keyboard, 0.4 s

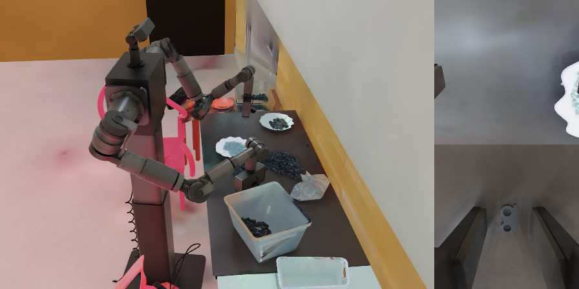R 146 1282 1441, 1 100 0, -72 1 -70, 25. L 153 1194 1975, -5 100 1, -10 0 -99, 80. Camera 1294, 0 56 83, 100 0 0

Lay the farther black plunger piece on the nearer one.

R> r5 x25
